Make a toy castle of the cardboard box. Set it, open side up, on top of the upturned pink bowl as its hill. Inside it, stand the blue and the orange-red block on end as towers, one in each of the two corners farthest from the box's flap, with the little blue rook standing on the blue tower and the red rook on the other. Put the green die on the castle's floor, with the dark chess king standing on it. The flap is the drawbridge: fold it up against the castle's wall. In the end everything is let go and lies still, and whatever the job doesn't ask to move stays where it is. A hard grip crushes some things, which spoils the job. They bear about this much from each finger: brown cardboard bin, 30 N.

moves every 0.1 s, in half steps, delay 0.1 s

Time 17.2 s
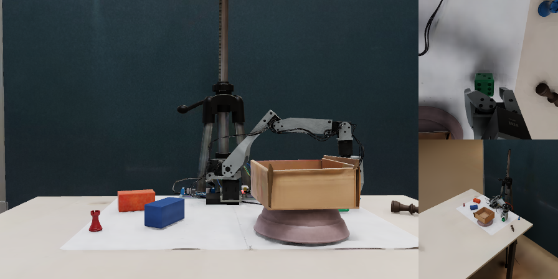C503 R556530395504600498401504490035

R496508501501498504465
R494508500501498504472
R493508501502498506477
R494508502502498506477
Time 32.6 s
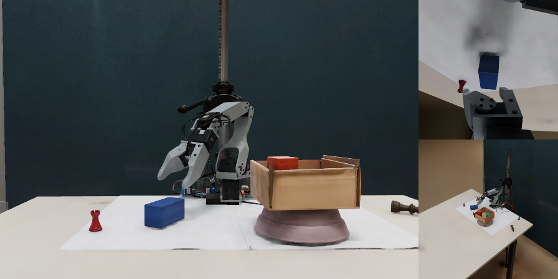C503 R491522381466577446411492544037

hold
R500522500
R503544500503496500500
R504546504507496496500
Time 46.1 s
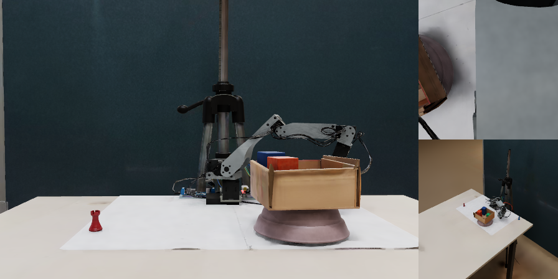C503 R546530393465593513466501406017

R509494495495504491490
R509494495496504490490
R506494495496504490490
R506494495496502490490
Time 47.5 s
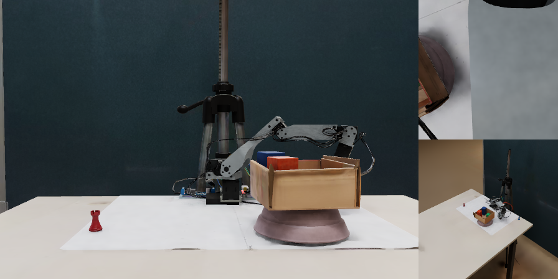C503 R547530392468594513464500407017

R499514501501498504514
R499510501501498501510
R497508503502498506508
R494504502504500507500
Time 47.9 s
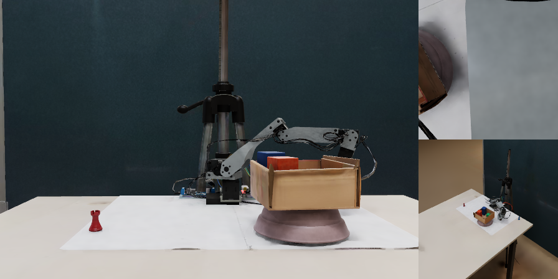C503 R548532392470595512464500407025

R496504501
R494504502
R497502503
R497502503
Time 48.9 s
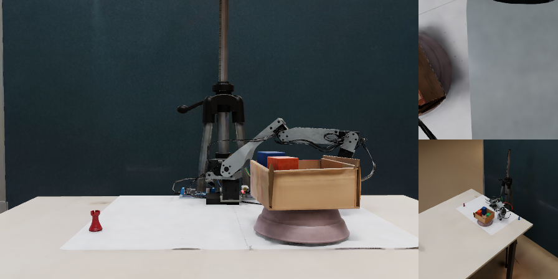C503 R548530392470595511465500406025

R494468500483502456500
R486494502476504443500
R470500508468504422500
R461500513460506394500
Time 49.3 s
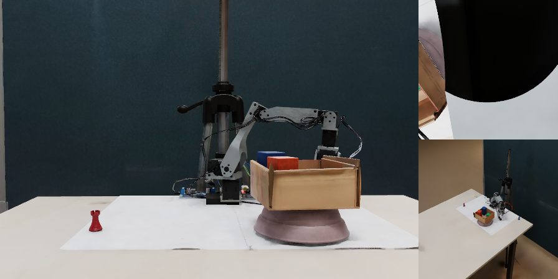C503 R547526393503600498465499406025

R458500513458506393500
R457500514461504396500
R465502512473504425500
R477504507484504455500
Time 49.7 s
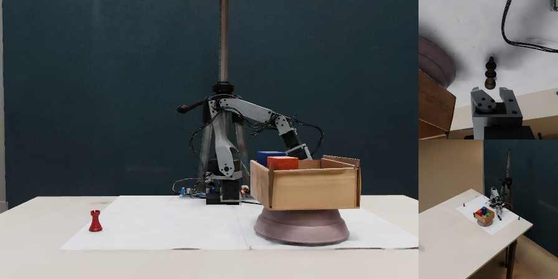C503 R542525395552583479464499407025

R489504502495502488500
hold
hold
hold
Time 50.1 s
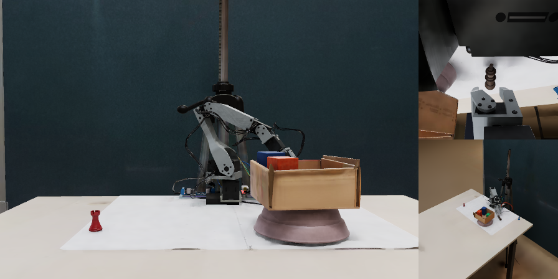C503 R541525395556580477464499407025

R500516497500504500500
R499534496
R494536500502502506500
R496528501502500506500
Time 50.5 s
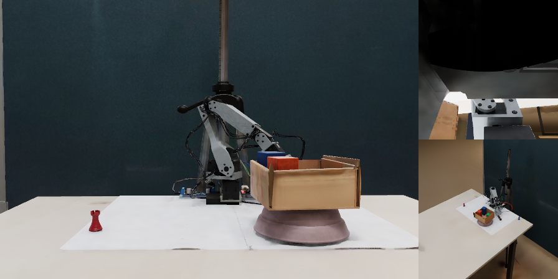C503 R541530394557579476462499407025

R499518501
R499512501
R500506500501500501475
R499504501501500501475
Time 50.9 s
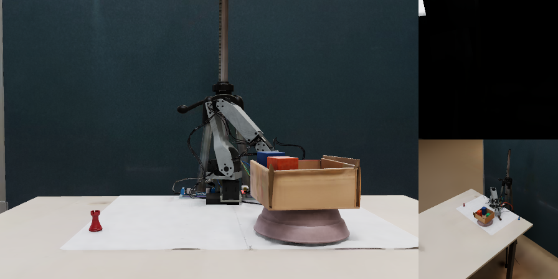C503 R541532394556580477463499407019

R499502501500500500481
R497502500501500501486
R497502500501500501486
R500500500500500500486
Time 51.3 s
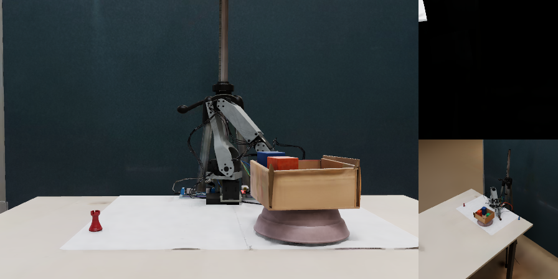C503 R541532394556579477463499407014

R500482500
R501462499499500499490
R506454492480482499490
R514452485462464496490
R513444478446448505490
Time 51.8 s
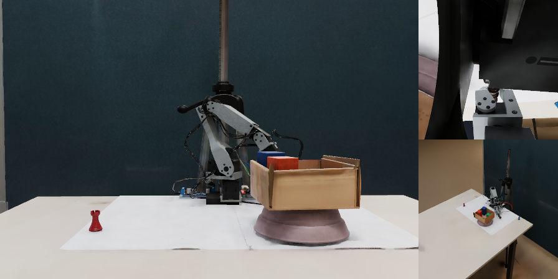C503 R539527394552582476475488404014

R510432472433436512490
R510426469430436514490
R507424469427436520490
R505426469428440524490
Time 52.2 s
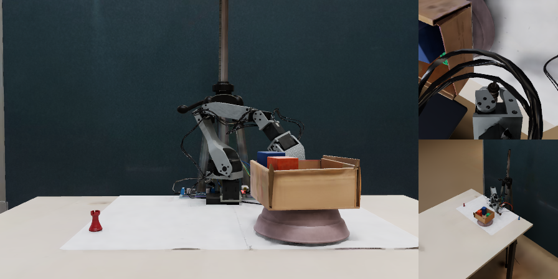C503 R540515389553577465531444423014

R502428469427442530490
R499428469427442535490
R498426467425442539490
R496430469429444544490
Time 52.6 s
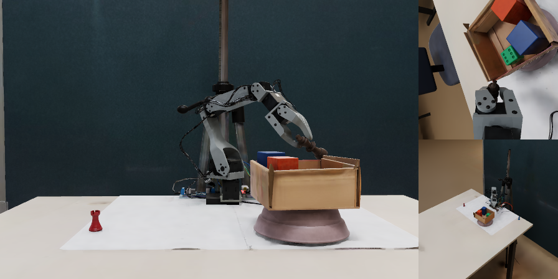C503 R540502383550571450575436485014

R495436470429446547490
R493464471431448548490
R490490474432452550490
R493510480448462541490
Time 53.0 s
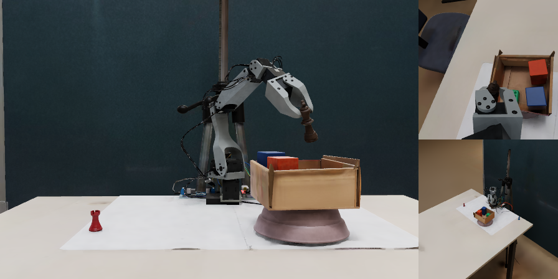C503 R538494376548559436587478545014

R492526485465472536490
R495514494482486519490
hold
R500494500
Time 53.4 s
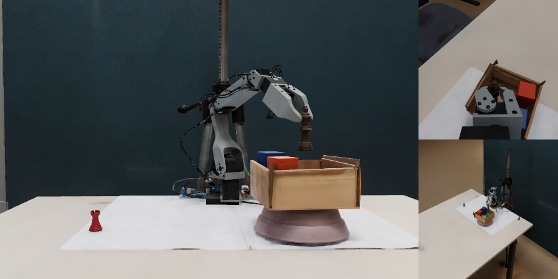C503 R537498375546559433583499556014

R500496500
R499496501
hold
hold
hold
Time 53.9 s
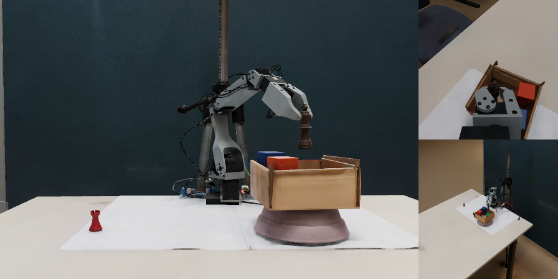C503 R537498375546557433583499556014

hold
R504520502499496501490
R507542505499492501490
R504548504503496503490
R501540504
R500522503
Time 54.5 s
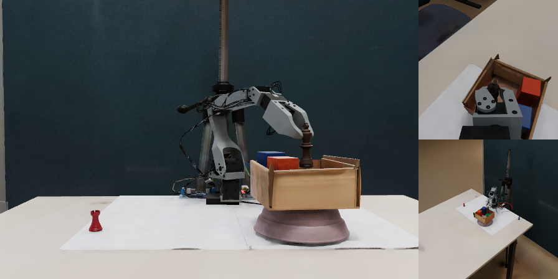C503 R538506374547556432582500557014

R501510501
R501504501500498500514
R501504501501498501510
R501500501500498500508
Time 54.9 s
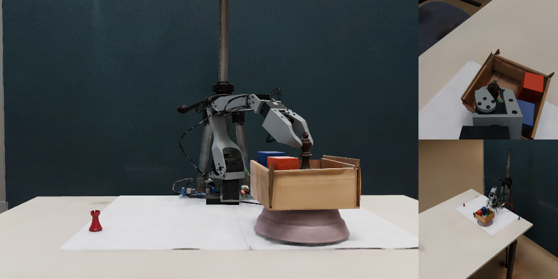C503 R538507375547557433582501558020

hold
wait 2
R499498499500502500500
R495494497500506500500
R495462497
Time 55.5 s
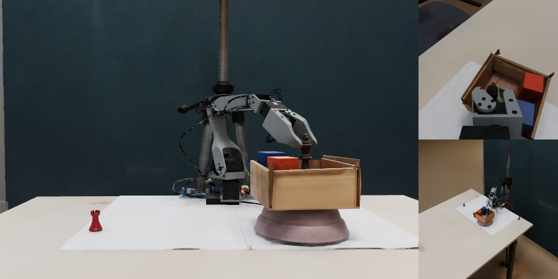C503 R537507375547557433582501558023

R497432497501502501500
R477444480495520497500
R454482466497538497500
R427504460503556500500
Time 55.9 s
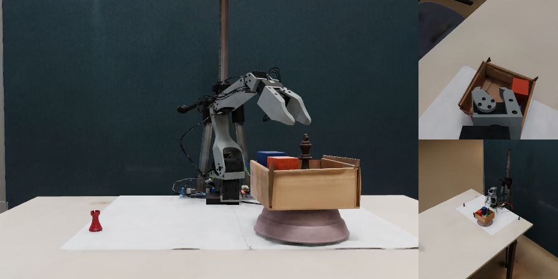C503 R532500372536560428589500545023

R408510456506568500500
R403524457507566502500
R405536459506560500500
R401546467507558499500
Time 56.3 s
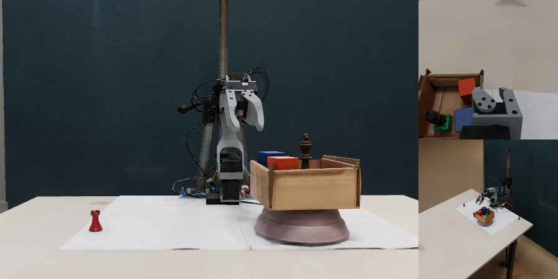C503 R512502362498560420600500498023

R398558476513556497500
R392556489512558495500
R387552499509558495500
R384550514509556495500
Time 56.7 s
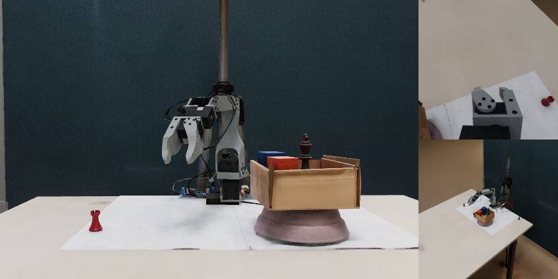C503 R489515360469568433590499457023

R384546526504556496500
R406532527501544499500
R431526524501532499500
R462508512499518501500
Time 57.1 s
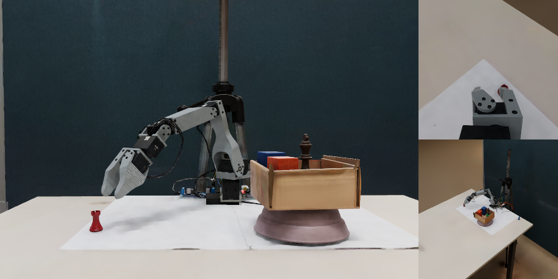C503 R470524366452572450571499430023

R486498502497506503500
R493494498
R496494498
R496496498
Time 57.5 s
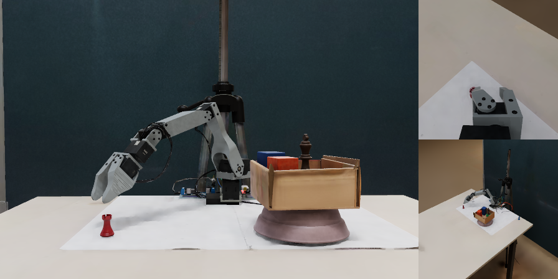C503 R468524366451572451570499428023

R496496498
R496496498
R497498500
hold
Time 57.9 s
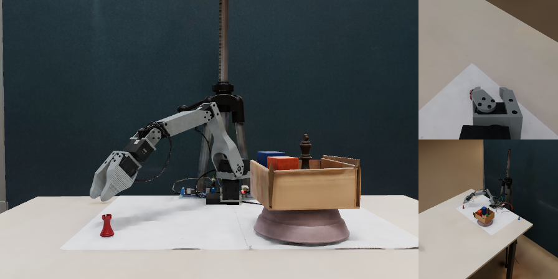C503 R468523366450570450570499428023

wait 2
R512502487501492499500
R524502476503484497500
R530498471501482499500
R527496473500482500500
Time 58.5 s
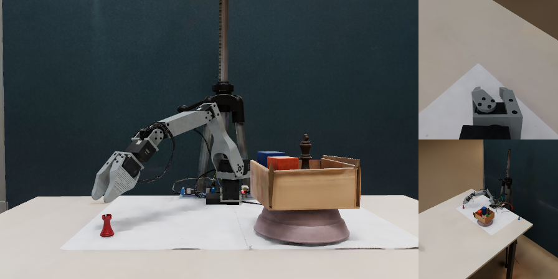C503 R471523363454571447575499434023

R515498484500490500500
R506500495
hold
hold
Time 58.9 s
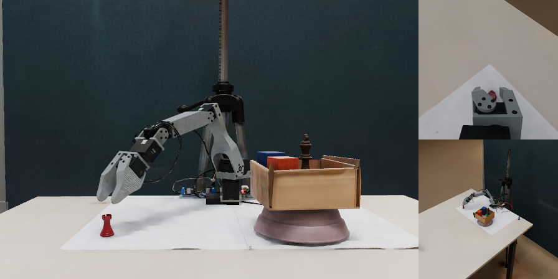C503 R473523361456570445577499437023

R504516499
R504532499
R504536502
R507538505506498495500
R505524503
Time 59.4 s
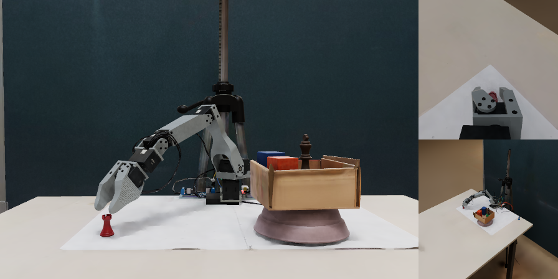C503 R472527360453567442577499437023

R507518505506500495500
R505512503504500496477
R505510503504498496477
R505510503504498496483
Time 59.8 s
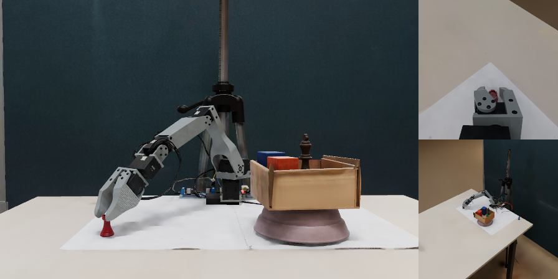C503 R472528360454568442578499437011

R505510503504500496489
R505508503504500496489
R505508503503498497489
R503508503
R503506503
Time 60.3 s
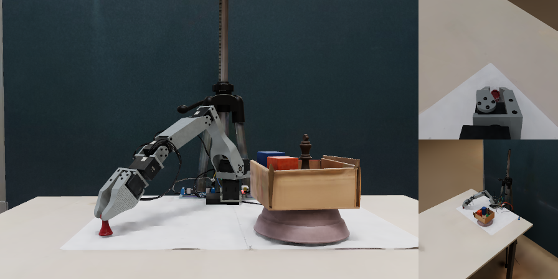C503 R472528360453567442578499437011

R503504503
hold
R501504501
hold
R500480500500500500490
R500456497497500503490
R520448490496490504490
R538446482493480507490
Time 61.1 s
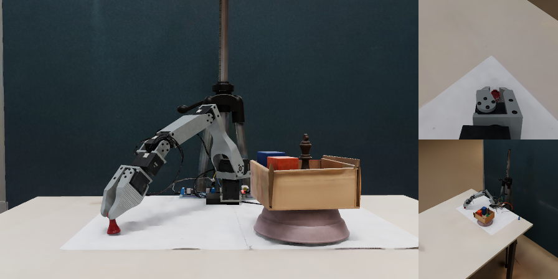C503 R476526361460574446580499440011

R562428482490470509490
R579412483488462508490
R588408491487458506490
R585406497484458506490
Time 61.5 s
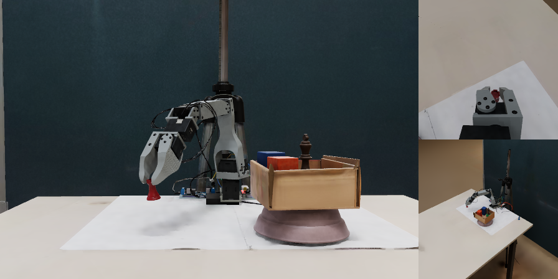C503 R493515359477576439593499463011

R591414497481452506490
R598428496481446503490
R602454500484442500490
R609470502483440499490
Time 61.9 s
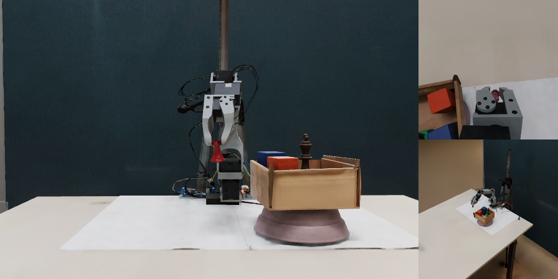C503 R514504359502574433600500504011

R587480508487452498490
R566480511489464497490
R534480505488482495490
R507480496488496495490
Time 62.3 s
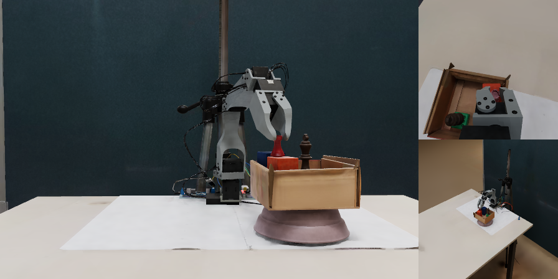C503 R528504362521574436595500532011

R500480494488502495490
R500480494488502495490
R500480497488500495490
R499480496488502495490
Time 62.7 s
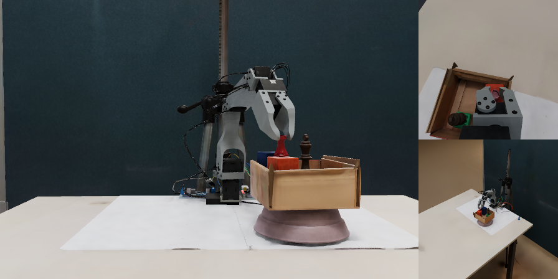C503 R529503361521573435595500532011

R500488497492502497490
R501492499
R500494500
hold
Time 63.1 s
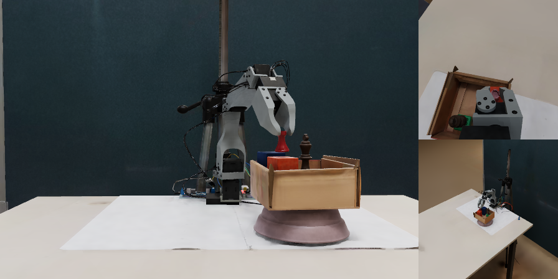C503 R529502361522571433595500531011

hold
hold
R495508497497502500490
R489520494497506500490
R490522498
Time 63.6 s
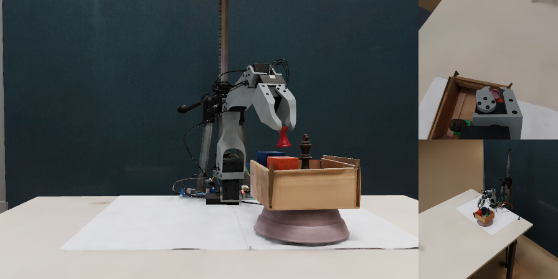C503 R528501360522566429595500530011

R496518501507502502490
R499510501504500502514
R497510503504500502511
R497510503504500502509
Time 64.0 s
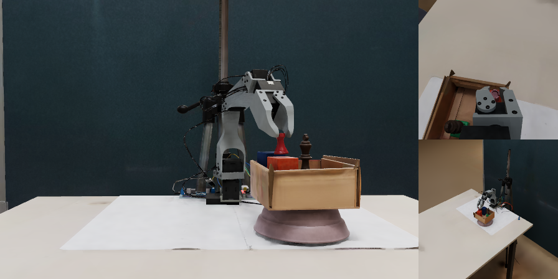C503 R528503360522567429596500529018

R497508503
R499508501
R499506501
R499506501
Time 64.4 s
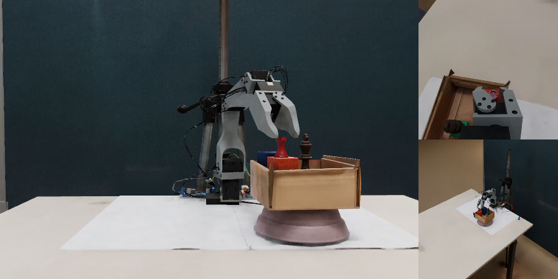C503 R528503360521568430596500529021

hold
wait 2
R499496501
R494494502500502500500
R494474508
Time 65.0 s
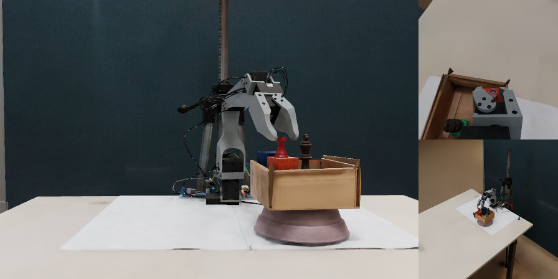C503 R527504360520568430596500528021

R493456517501500501500
R527460519501504477500
R560476522508508455500
R588484548530510441500
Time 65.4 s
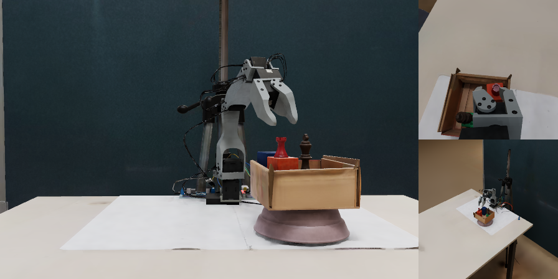C503 R532499365528571435596483522021

R602482567544514426500
R596488581554516431500
R585496590565516437500
R576522588573522446500
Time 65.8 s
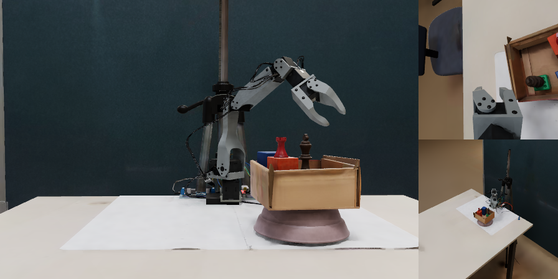C503 R552497382558571460573433487021

R570550585582528457500
R561576590591530476500
R554582591592532486500
R544586600594534500500
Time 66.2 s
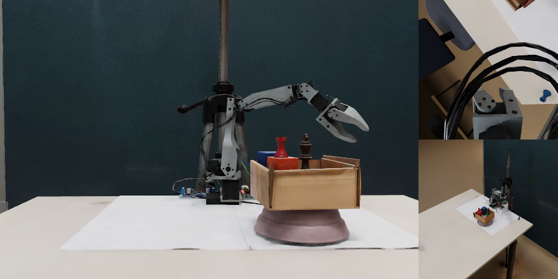C503 R567508400573567489540444427021

R533584607592534507500
R522564588570526507500
R510548569550516511500
R503524537525508504500
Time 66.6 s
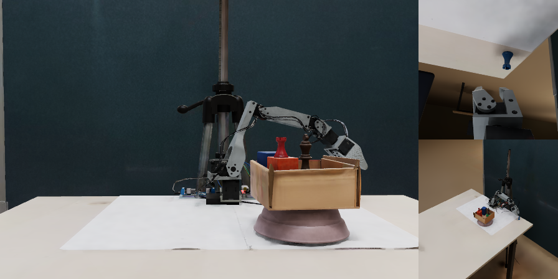C503 R572522418570570513522497402021

R502506511
R503498503
hold
hold
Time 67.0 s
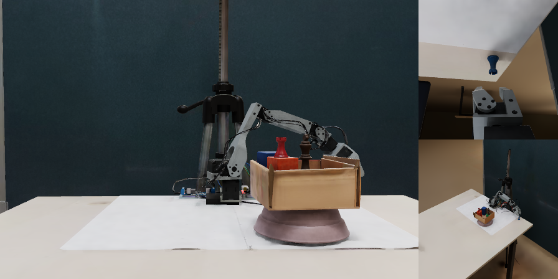C503 R572523420571569515522499402021

hold
R500520500501500501500
R499540496501502504500
R495544497499500508500
R496534498498500507500
R497522500
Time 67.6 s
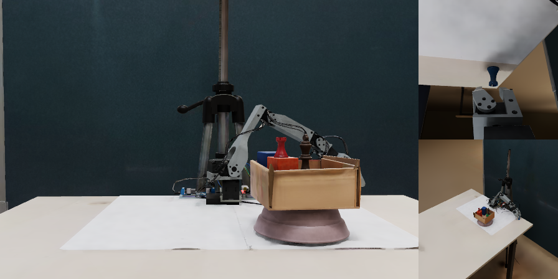C503 R573529420571568515522499402021

R497514500
R497508500499500501479
R497508500499500501479
R496506498500500503485
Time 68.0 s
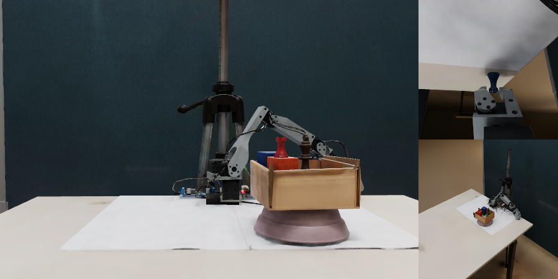C503 R573530420571568515522499402012

R497506500500500503489
R497506500498500504489
R496506498498500504489
R497506500
R497504500
R499504499
hold
R500480500500500500490
R503458500500500497490
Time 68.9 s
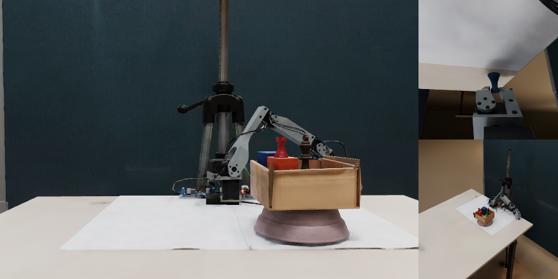C503 R572530419570570515522499402012

R498440486502508493490
R495432473502514490490
R487406458501520486490
R477388450499524487490
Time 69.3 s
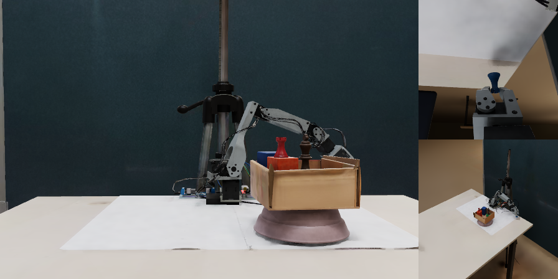C503 R568521414564576508513499401012

R472382439500532482490
R464392430498540483490
R450416413498552483490
R439434401495564483490
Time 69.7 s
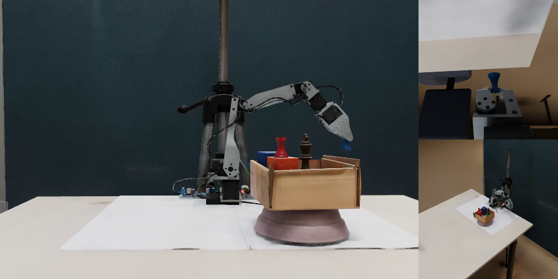C503 R560503399566574487481500402012

R422446409495570486490
R411448418491572484490
R403456439492570488490
R401460454491570490490
